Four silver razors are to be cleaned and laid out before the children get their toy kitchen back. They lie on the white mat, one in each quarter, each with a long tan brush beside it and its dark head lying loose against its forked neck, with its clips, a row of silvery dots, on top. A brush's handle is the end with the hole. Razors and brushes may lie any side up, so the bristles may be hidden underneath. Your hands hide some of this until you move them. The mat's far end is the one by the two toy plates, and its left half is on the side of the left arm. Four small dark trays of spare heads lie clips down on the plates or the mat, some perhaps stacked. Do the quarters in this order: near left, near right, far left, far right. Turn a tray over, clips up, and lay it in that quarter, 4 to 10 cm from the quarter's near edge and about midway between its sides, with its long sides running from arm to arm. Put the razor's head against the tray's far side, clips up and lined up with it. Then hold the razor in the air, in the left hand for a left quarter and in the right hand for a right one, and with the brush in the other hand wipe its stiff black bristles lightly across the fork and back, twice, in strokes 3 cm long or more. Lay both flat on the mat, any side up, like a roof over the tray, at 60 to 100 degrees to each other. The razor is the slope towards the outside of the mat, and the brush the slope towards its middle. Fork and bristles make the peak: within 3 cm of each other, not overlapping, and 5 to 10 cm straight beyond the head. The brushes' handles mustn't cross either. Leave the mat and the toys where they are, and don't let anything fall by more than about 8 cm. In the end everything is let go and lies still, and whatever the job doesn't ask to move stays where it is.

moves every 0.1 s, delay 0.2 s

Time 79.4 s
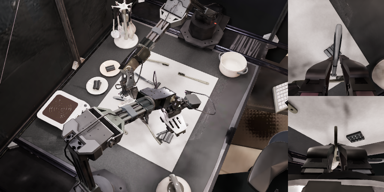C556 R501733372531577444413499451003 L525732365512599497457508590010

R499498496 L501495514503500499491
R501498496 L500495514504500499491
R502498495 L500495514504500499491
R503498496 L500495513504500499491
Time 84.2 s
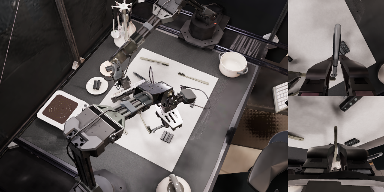C556 R496736385541572443410520461003 L520731371507600498453505588010

R507493490498497502497
R509492483497495503497
R511491478496494503497
R513492476496494503497
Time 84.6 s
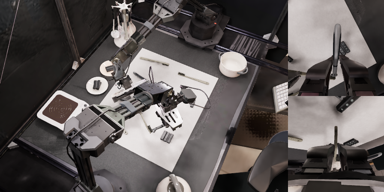C556 R496736385540572443410519460003 L520731371507600498453505588010

R514491476496494503497
R505494477495496504497
R496497478494497504497
R493496489496499503497
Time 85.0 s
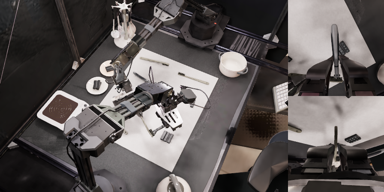C556 R497734378540571442411515457003 L520731371507600498453506588009

R489496503499501501497
R493494508
R498494509500501500497
R502493510501501499497
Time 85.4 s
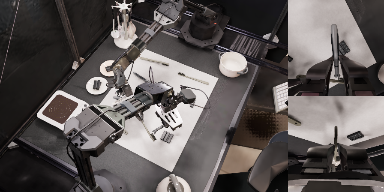C556 R498735376540571442412513455004 L520731371507600498453505588009

R504488509500500499497
R499488512500501499497
R493490515500502499497
R490491518501503499497
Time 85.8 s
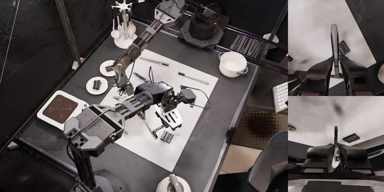C556 R500736379542571444412517456004 L520731371507600498453505588009

R487492522501504499497
R489492523501504499497
R490492524501504499497
R483496514500504500497
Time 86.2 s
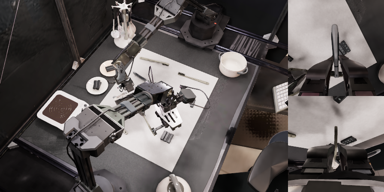C556 R499736384542572444411521459003 L519731371507600498453505588009

R478501504499503502497
R482501494497501503497
R487500488497500503497
R495496493498499502497
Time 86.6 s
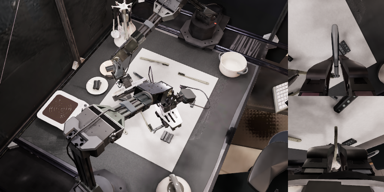C556 R495736386541572443410520461003 L519731371507600498453505588009

R502491498
R508490502
R512490505500499499497
R510491497499498500497
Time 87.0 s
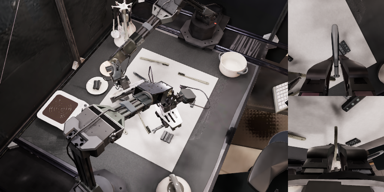C556 R495736385541572443410520461003 L519731371507600498453505588009

R507494489498497502497
R507494484497496503497
R506494480496496503497
R507493479496496503497
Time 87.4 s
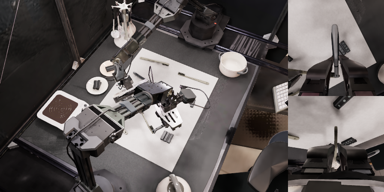C556 R498735384541572444411519459003 L520731371507600497453506588009

R507492479496496503497
R497493479495497504497
R488496480494499504497
R485496492496501503497
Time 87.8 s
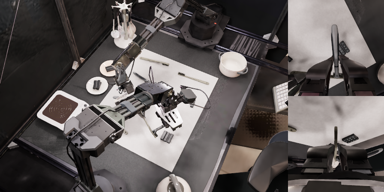C556 R499735378541571443412515455003 L520731371507600498453505588009

R486494504498502501497
R492494508500502500497
R497494509
R503493509501501499497
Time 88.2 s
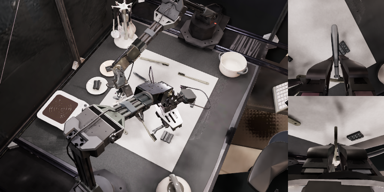C556 R498735376540571442412513455003 L520731371507600498453505588009

R505488509
R499489513501501499497
R493491516501502499497
R490493518501503499497
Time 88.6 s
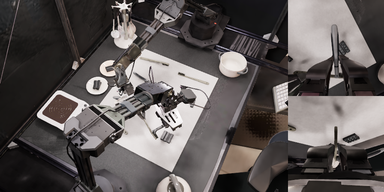C556 R500735379542571444412516455003 L520731371507600498453505588009

R488494521501505499497
R487493523501505499497
R489492521501504499497
R491493516500503499497
